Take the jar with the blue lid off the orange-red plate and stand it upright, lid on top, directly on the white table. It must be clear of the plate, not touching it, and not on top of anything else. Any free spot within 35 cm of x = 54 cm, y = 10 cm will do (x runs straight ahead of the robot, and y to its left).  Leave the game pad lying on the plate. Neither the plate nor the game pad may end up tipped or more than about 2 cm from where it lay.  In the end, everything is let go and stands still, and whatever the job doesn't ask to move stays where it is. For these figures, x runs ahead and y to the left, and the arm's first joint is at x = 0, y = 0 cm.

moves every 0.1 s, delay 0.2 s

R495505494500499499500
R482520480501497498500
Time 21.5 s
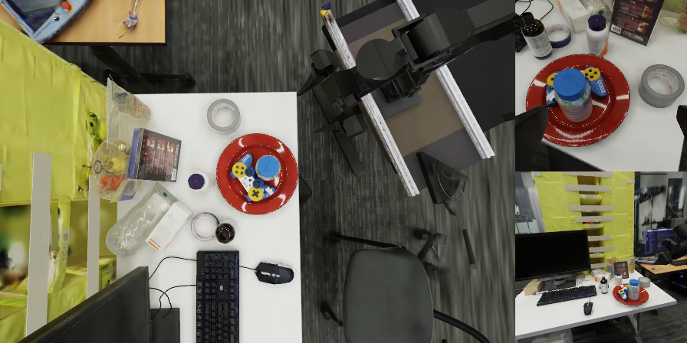C587 R524647288429564469460500591086

R470540463502494496500
R465558452503493494500
R470565449504492494500
R479561456503493495500
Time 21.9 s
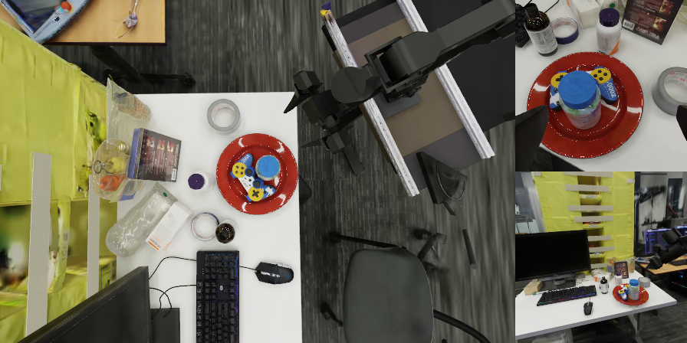C587 R514661275435568466453500588086

R488541472502496497500
R496518488
R499503498
hold
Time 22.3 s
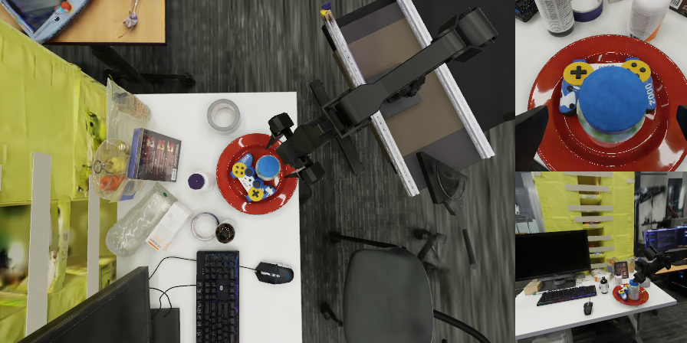C587 R508679262442573464447500585086

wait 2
R496504499
R493509497
R492512496
R493511496
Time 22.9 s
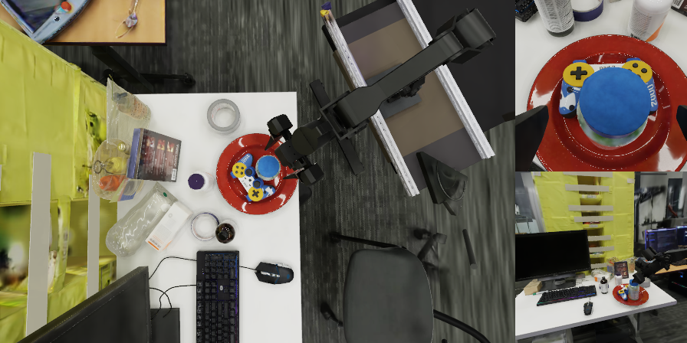C587 R507680262441572464448500585086

R493511496
R493512495
R492512496
R493510496
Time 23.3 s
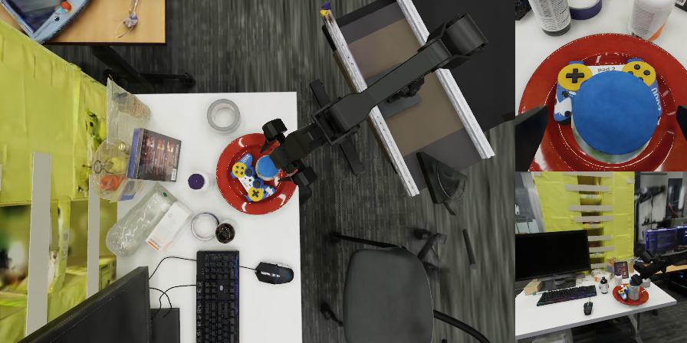C587 R504685260441573464448500585086

R496508497500500500486
R497505498500500500486
R498503500500500500460
R499501500500500500460
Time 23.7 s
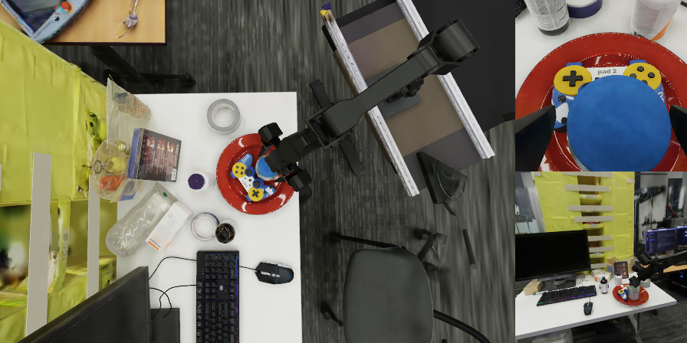C587 R502688259441572464448500585067

R500500500500500500460
R500500501500500500460
R500501500500500500460
R500501500500500500460
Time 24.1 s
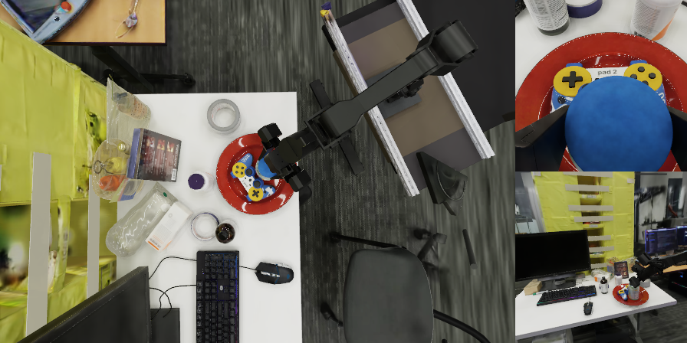C587 R502688259441572464448500585055

R500494501
R501487500
R500470500
R499455499
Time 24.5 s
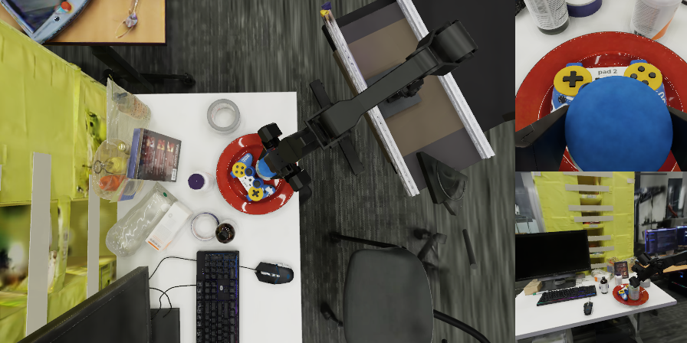C587 R502687259442573465448500585055

R499448499
R499449499
R499469500
R499488501
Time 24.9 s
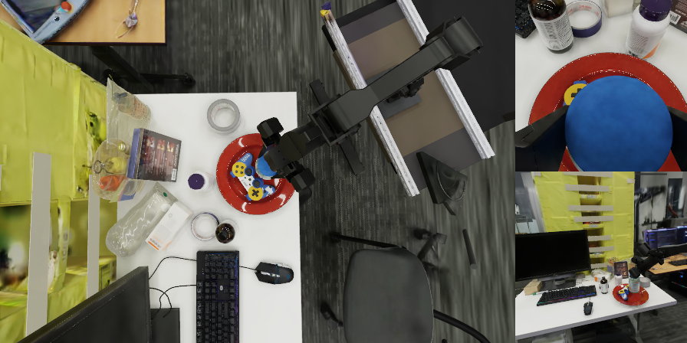C587 R502669259442573465448500585055

hold
hold
hold
hold
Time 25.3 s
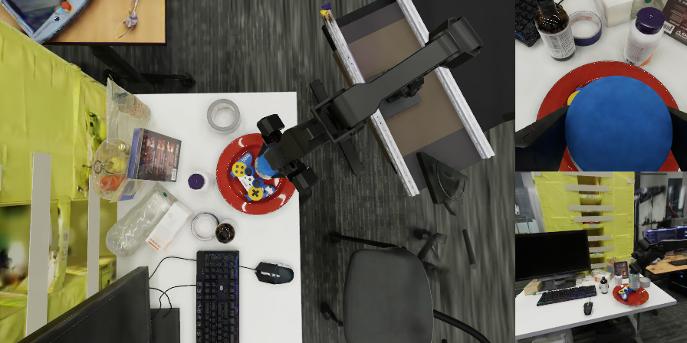C587 R502666259441573465448500585055

R500500505500501500490
R498505520500504500490
R497511540500508500490
R498517556500512500490
R502522565500515500490
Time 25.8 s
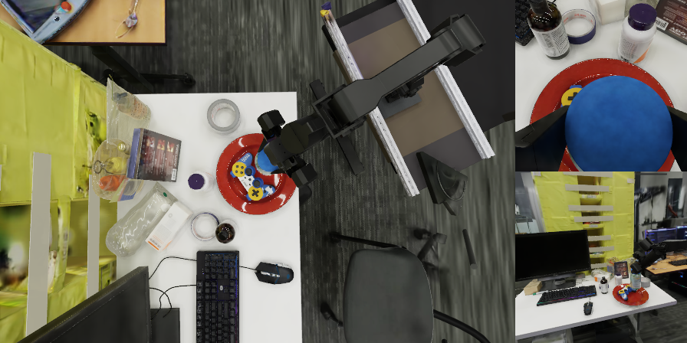C587 R501668267440573468453500588055

R508526568500515500490
R513526565500515500490
R515524557501513500490
R514519543500510500490
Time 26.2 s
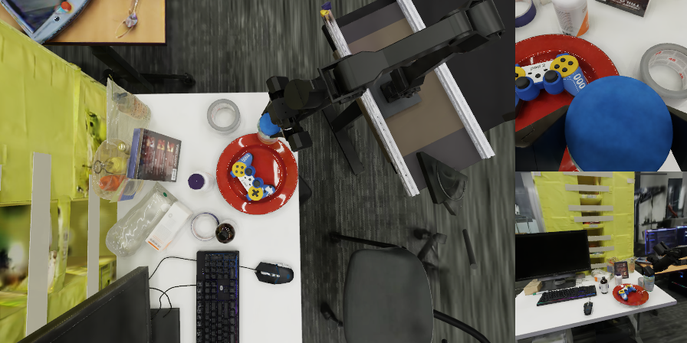C587 R504678293434573481472500596055

R510512526500506500490
R504505511500503501490
R501501502
hold
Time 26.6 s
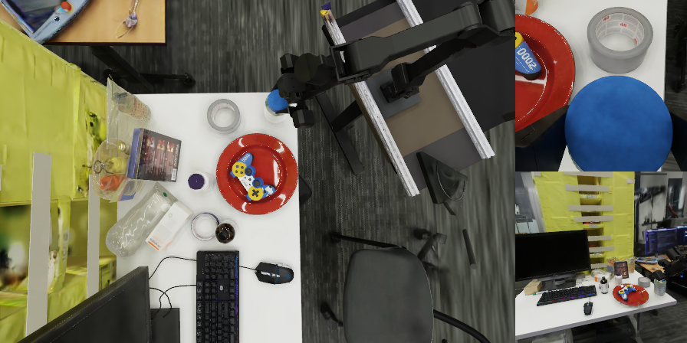C587 R508683305432573487481500598055

hold
hold
R500506500
R500512500
R500515500
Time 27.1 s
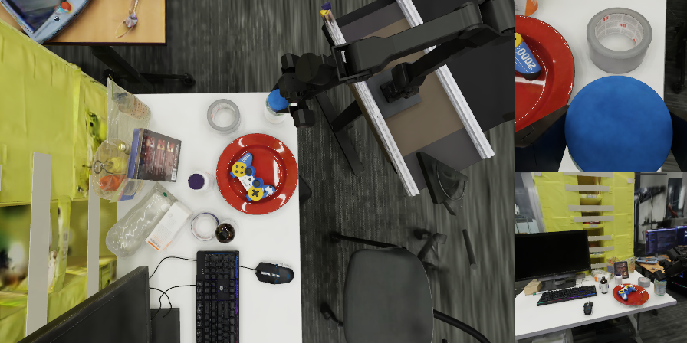C587 R508683305432572487481500598055

R500515500
R500509499
R500505499
R500504500
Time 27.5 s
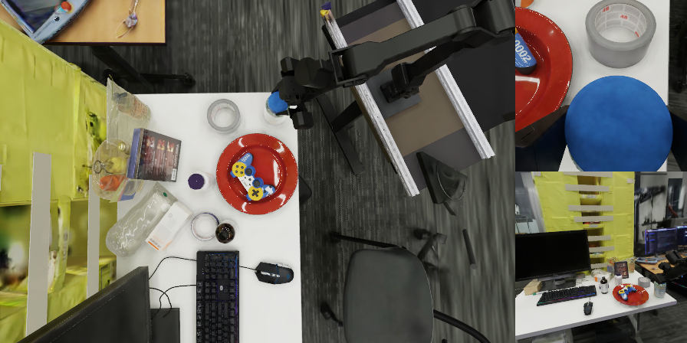C587 R509689305432572487481500598055

R500504501
R500503501
R501503500500500499532
R501503500500500499532
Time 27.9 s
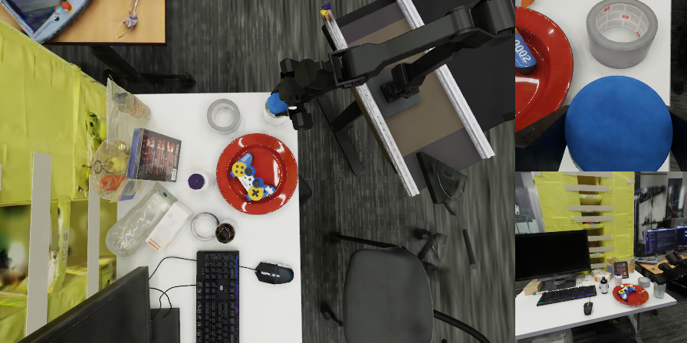C587 R508689305431571487481500598055

R501503500500500499530
R501503501501500499509
hold
hold
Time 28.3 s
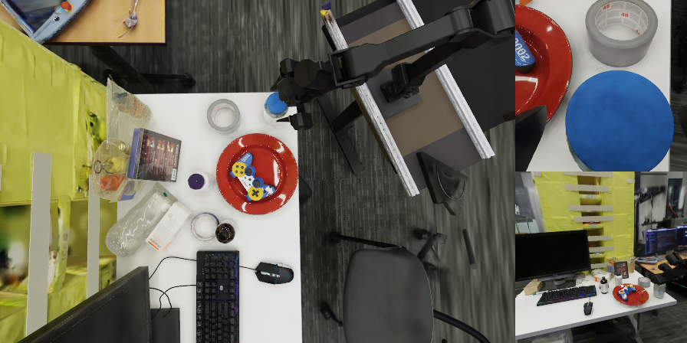C587 R508689305432572487481500598086

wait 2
R507488501
R514475503
R521463505
R524458505
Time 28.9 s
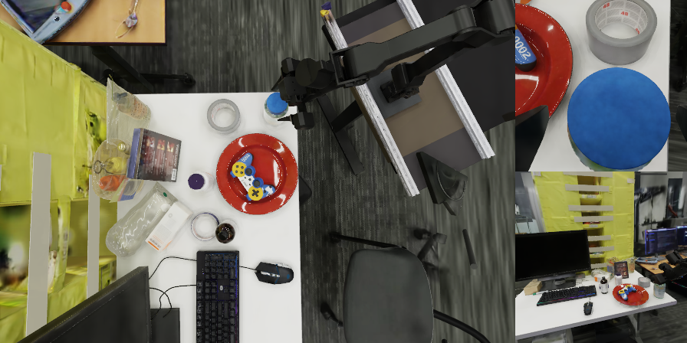C587 R511685305432572487481500598086

R515473503
R505491501
hold
hold
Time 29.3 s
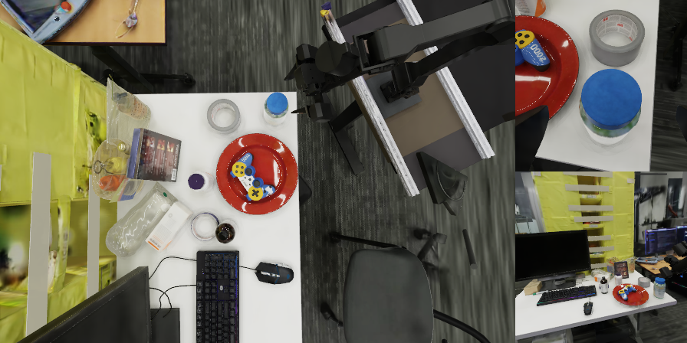C587 R517674307432572487481500598086

hold
hold
hold
hold
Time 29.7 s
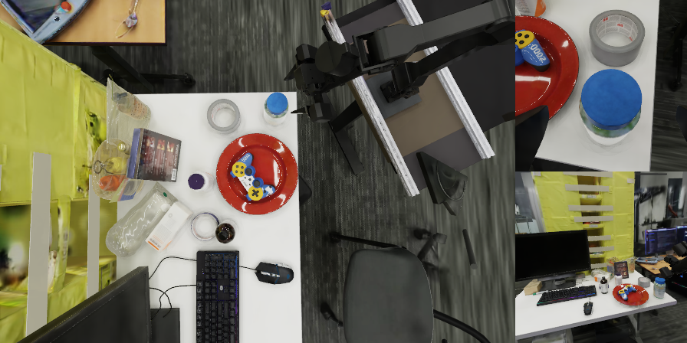C587 R517674307432572487481500598086

hold
hold
hold
hold
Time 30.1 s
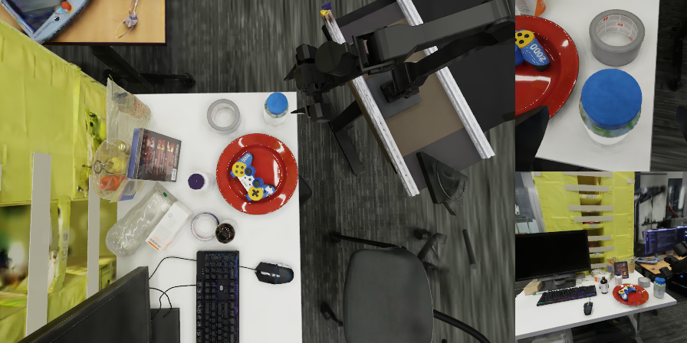C587 R517674307432572487481500598086

hold
hold
hold
hold
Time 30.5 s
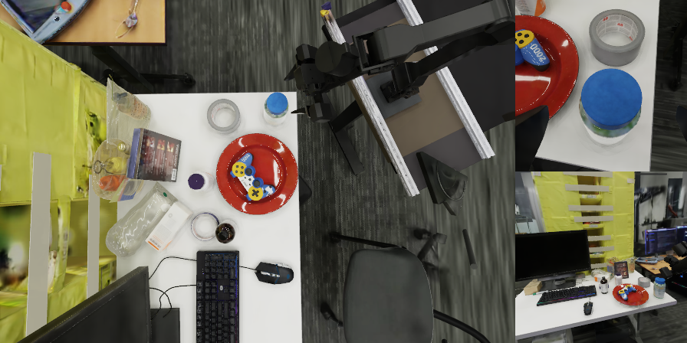C587 R517674307432572487481500598086

done
